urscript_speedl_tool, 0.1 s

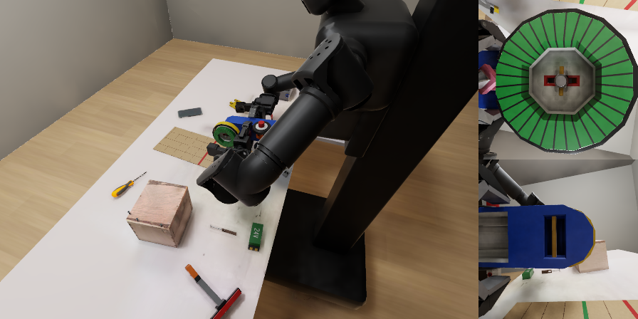R 53 663 798, -34 1 -94, 12 99 -4, 102. L 48 659 785, 34 0 94, -12 -99 5, 80. Camera 851, 0 73 68, 100 0 0

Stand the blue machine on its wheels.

speedl(in_tool([-0.002, 0.000, 0.005, 0.00, 0.00, 0.00]), a=5) # right
rq_move(10) # right
speedl(in_tool([0.000, 0.000, 0.000, 0.00, 0.00, 0.00]), a=5) # left
rq_move(162) # left
